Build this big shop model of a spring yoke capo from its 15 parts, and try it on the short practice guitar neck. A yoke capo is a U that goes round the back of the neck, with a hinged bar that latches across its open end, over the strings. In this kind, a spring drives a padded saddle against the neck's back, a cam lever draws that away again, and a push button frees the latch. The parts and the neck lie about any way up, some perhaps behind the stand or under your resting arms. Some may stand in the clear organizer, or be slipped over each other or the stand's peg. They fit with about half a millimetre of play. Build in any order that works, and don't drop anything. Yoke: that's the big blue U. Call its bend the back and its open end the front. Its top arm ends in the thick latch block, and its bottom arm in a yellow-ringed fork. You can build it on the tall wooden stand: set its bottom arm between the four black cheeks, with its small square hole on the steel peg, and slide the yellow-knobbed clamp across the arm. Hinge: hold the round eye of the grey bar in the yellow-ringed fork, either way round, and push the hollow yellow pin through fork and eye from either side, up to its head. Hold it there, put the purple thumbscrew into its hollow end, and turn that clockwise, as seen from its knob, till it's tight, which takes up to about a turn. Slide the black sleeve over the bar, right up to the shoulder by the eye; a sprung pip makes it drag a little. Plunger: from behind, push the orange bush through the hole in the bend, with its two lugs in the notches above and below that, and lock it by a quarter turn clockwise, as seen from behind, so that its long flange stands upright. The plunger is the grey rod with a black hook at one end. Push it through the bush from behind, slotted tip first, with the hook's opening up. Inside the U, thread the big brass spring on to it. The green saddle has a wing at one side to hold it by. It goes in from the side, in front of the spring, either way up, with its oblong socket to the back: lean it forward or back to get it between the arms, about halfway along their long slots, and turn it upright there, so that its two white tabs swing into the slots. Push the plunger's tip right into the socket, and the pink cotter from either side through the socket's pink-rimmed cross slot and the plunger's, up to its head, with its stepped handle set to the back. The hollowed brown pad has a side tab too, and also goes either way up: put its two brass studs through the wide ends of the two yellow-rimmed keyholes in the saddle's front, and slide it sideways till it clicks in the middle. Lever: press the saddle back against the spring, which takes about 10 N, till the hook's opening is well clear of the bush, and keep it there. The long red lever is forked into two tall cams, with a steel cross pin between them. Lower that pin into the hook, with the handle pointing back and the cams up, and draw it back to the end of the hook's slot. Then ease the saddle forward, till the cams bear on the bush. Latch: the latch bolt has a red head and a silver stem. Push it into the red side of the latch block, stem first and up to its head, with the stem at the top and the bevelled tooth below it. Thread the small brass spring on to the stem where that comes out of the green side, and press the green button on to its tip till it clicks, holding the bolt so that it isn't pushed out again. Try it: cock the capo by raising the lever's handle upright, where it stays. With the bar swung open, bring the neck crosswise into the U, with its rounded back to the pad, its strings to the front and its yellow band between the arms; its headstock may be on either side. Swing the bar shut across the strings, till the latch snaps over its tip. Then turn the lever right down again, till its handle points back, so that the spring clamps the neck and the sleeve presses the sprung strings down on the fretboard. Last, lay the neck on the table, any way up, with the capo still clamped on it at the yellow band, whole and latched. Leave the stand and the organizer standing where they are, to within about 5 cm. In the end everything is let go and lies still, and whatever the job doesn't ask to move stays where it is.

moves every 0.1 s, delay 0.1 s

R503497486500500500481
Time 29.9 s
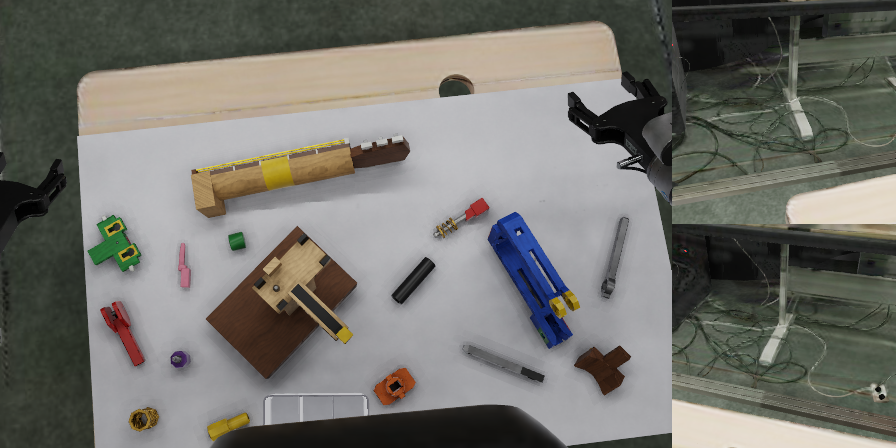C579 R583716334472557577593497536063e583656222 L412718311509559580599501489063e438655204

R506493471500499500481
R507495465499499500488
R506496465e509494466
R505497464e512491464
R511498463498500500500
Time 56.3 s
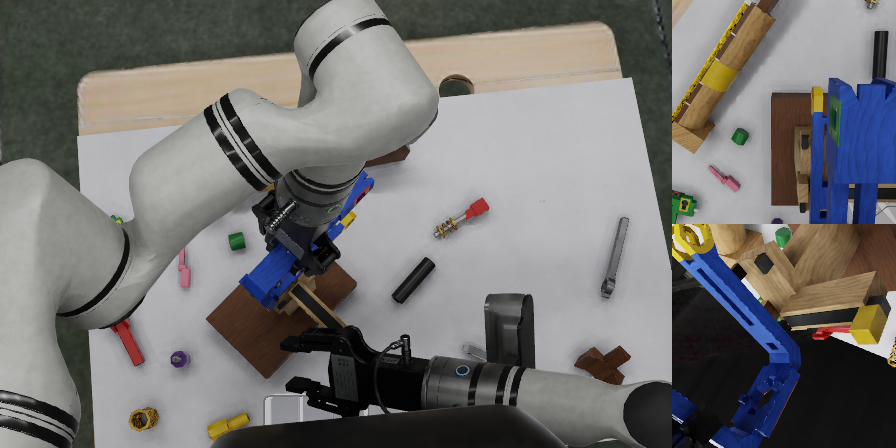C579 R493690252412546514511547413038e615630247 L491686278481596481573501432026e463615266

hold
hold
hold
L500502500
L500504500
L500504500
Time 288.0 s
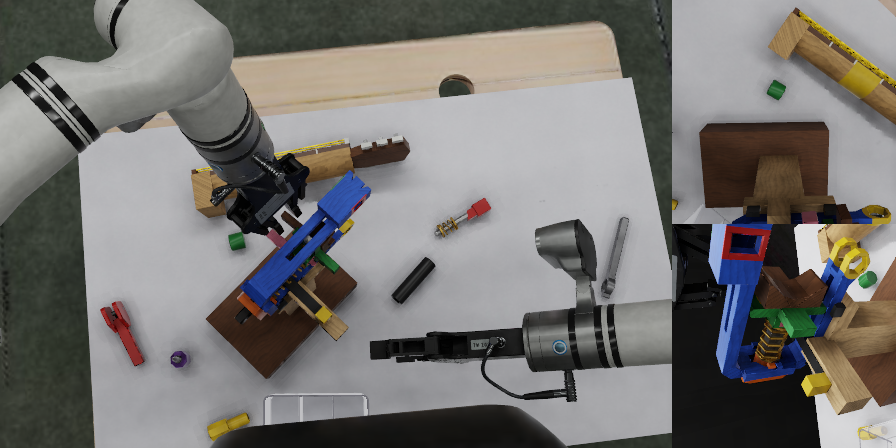C579 R517701255411545494545589497062e614640218 L490695289519597482569500572019e437610267

L504498504
L504498504
L504498504
L489501503502502499520
L474503502503504500520
L467505502503503501512
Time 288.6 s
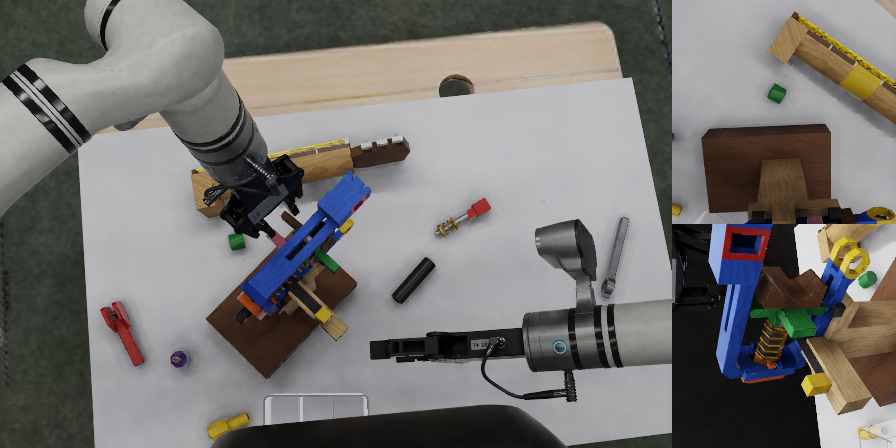C579 R517701255411545494545589497062e614640218 L487696289518597482572499570032e435610266

L469508499502503501500
L470512495502504501500
L471514494503504500500
L472515492503503500500
L473517490503503501500
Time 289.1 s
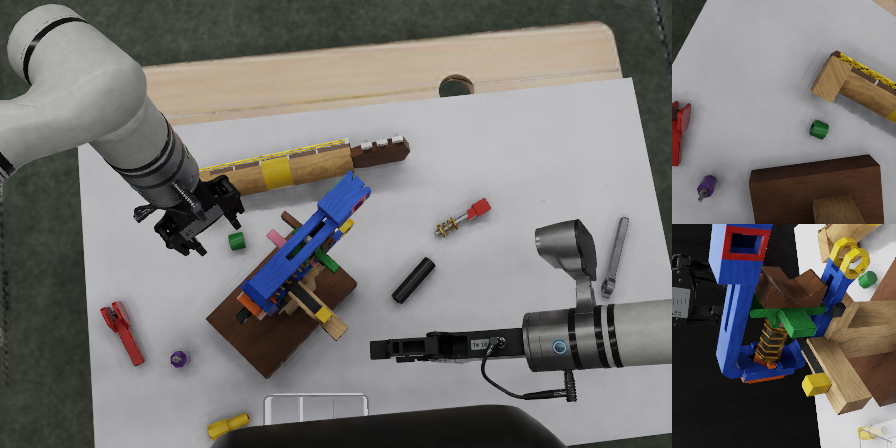C579 R517701255411545494545589497062e614640218 L470701285514598484578500563039e423612260

L475517490502503501500
L476518489502503500500
L477519488503503500500
L477520486503502500500
L478520486502502500500
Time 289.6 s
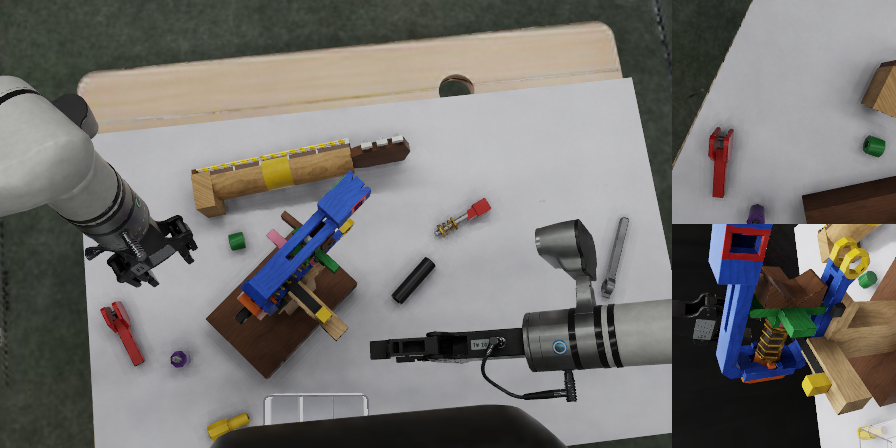C579 R517701255411545494545589497062e614640218 L456711277510598485583500556039e414615251

L479521485502503501500
L481521485503503500500e487511478
L482521484502502500500e488512476
L482522483502501500500
L486520485502502500500
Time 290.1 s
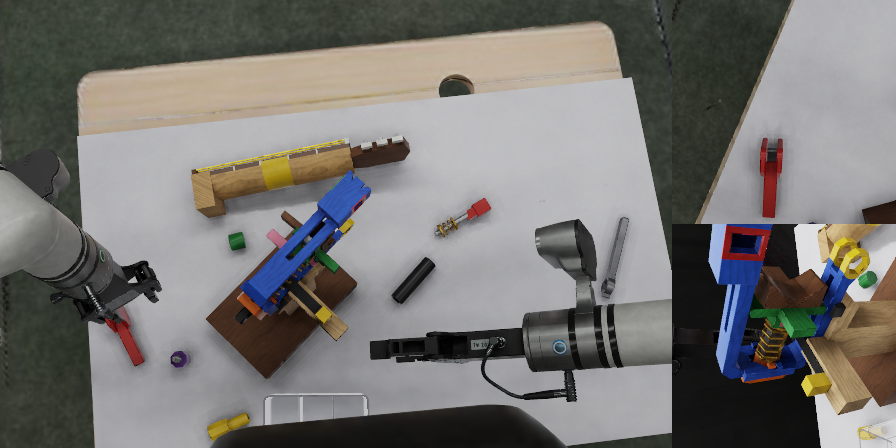C579 R517701255411545494545589497062e614640218 L445722267507599487586501551039e407620241

L491513491
L494510495502501499500
L494511495503501499500
L494511493
L497508496502500499500
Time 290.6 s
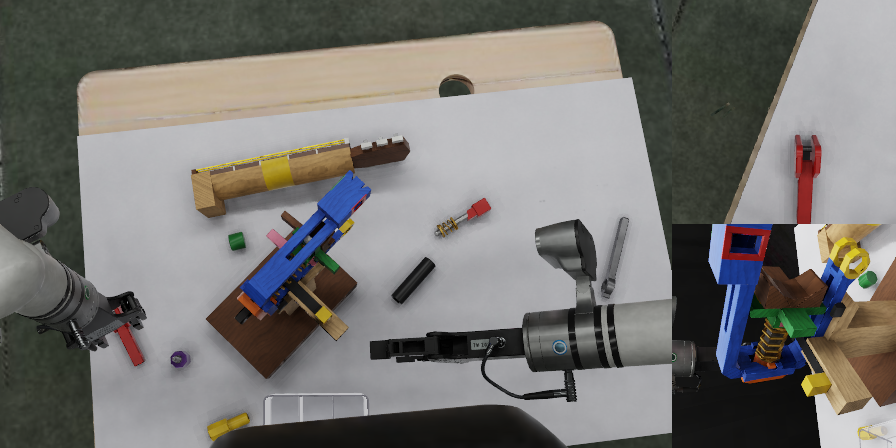C579 R517701255411545494545589497062e614640218 L439729261506599487588501548039e404622235

L498507498
L498506499501500500500
L498504500
L500504500
L500504500502501499500
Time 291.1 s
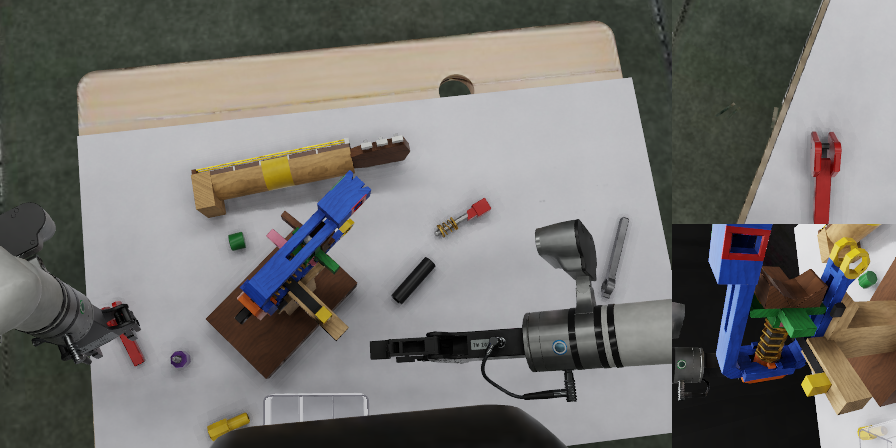C579 R517701255411545494545589497062e614640218 L437732258505599488588502547039e403624232

L500504500
L501503501
L501502502
L502501504
L502500504
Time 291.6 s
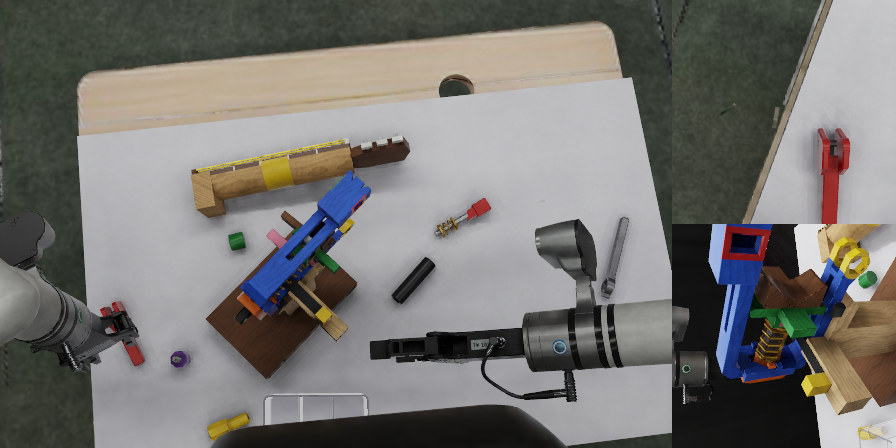C579 R517701255411545494545589497062e614640218 L436734256505599488589501546039e403624231

L502500504
L502500504
L502500504
L502500504
L502500504
L501500503
L501500502
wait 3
L496510510
L492520518
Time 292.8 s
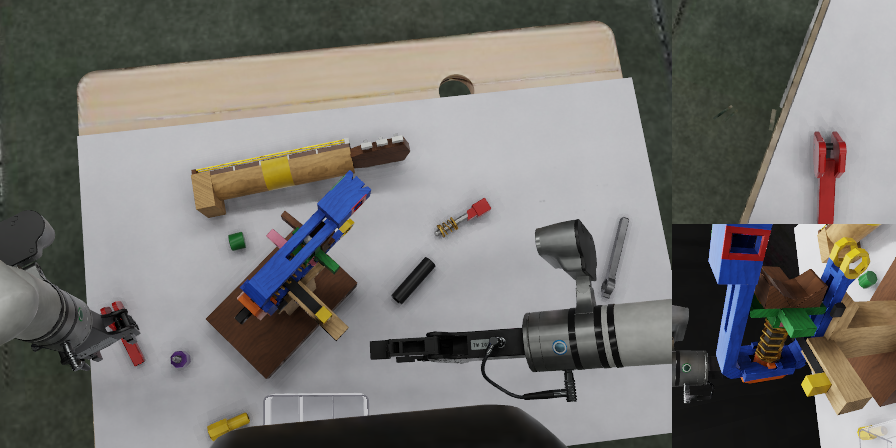C579 R517701255411545494545589497062e614640218 L436735258505599489589500547039e403625231

L495519518500501500500
L499517514
L499516511
L500514508
L502512505
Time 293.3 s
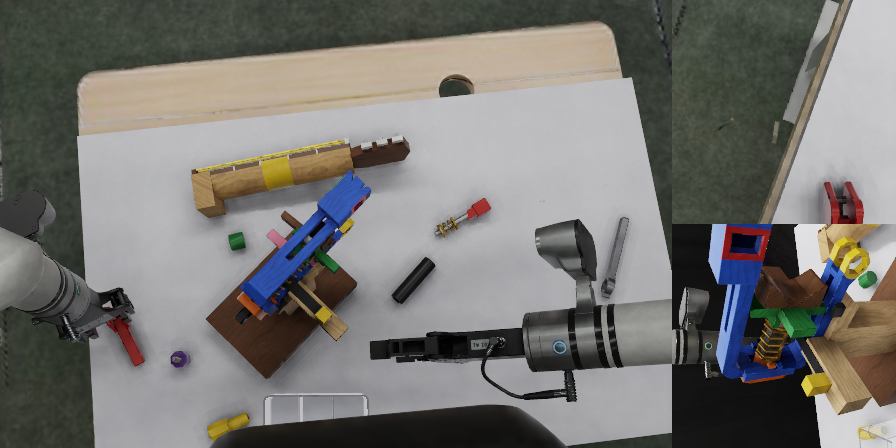C579 R517701255411545494545589497062e614640218 L432744265505599489589501546039e409629235

L503510503
L503508501
L503505501
L503504500
L502505500
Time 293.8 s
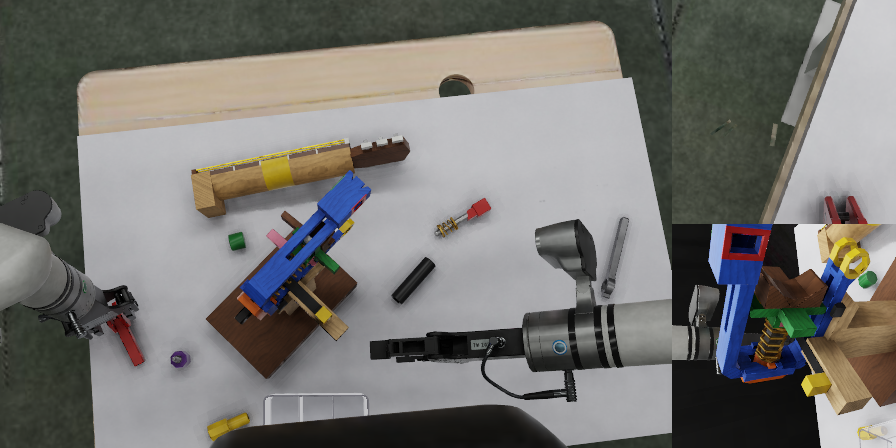C579 R517701255411545494545589497062e614640218 L432748266505599489589501546039e412632236

L502506499
L502506499
L502506499
L502504499
L502501499
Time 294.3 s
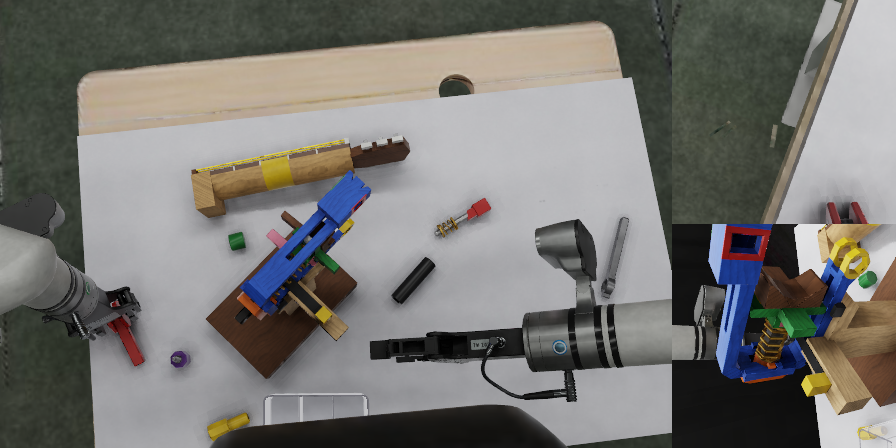C579 R517701255411545494545589497062e614640218 L432751266505599489589501546039e414634236

hold
hold
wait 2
L501500500500500501462
L500500500500500501462
L500500501500501500476
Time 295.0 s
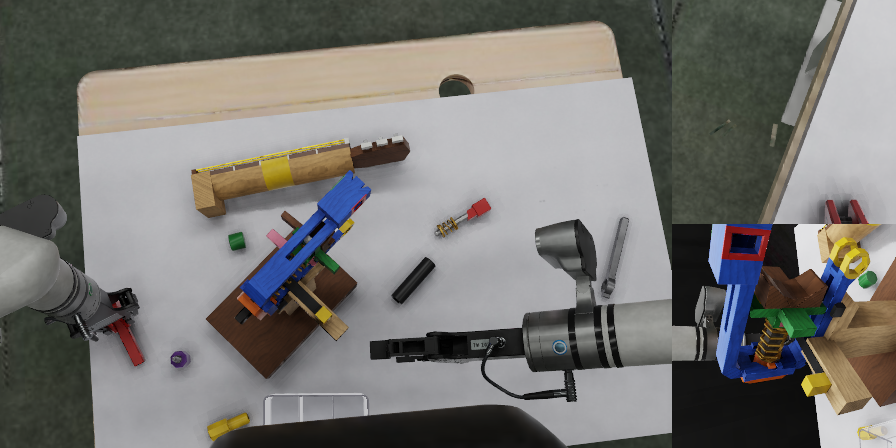C579 R517701255411545494545589497062e614640218 L432751265504599489589501546023e414634236

L501500501500501500480
L501500501500500500480
L501500501500500500480
L501493501
L501486501
L498479501
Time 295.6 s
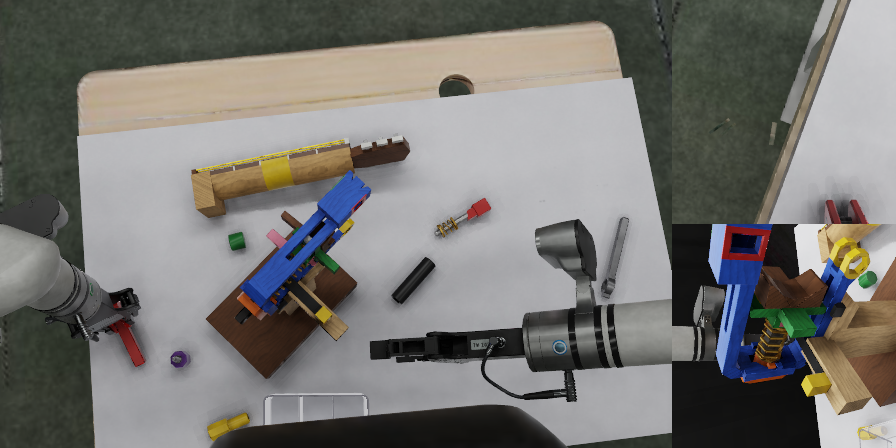C579 R517701255411545494545589497062e614640218 L433749265505599488589501546022e413633236

L497476501
L497486501
L497496501
hold
hold
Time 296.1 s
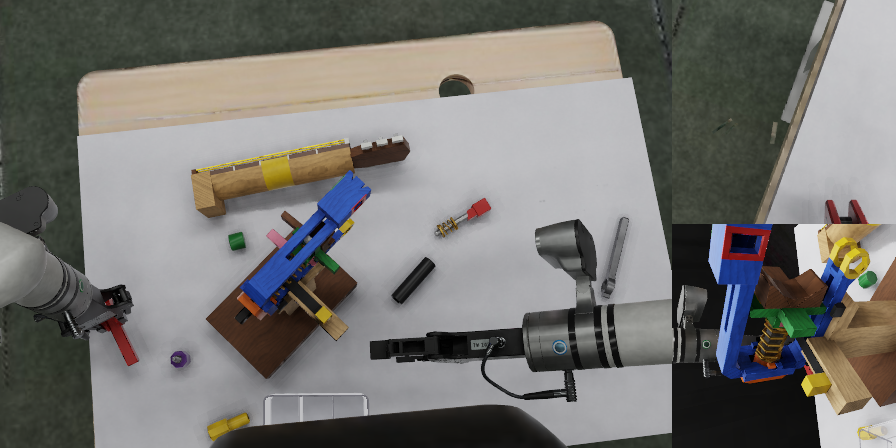C579 R517701255411545494545589497062e614640218 L433742265505599489589501546022e409628236

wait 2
L504482492500508500490
L509464484499516500490
L510461482498518501490
L510463486498518502490
L514465490498518501490
L516467491498518500490
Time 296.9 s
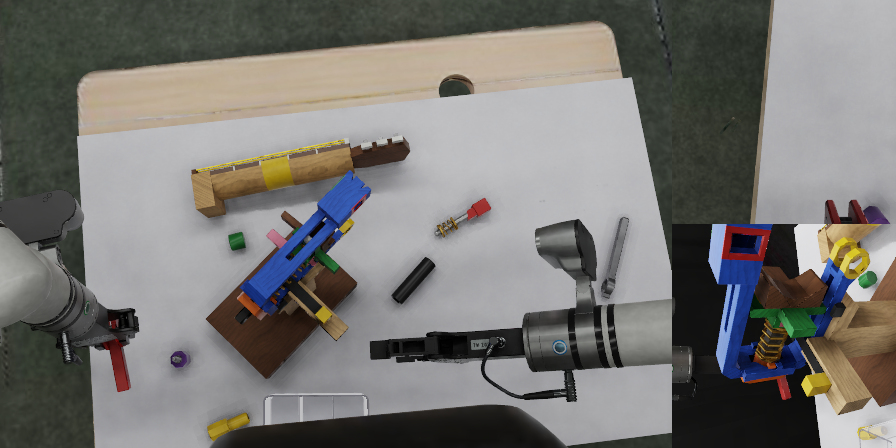C579 R517701255411545494545589497062e614640218 L439725258500599485598502519022e404619238

L518468492498518500490
L519469494498518501490
L520471497498518501490
L522473498498518500490
L525474499498518500490
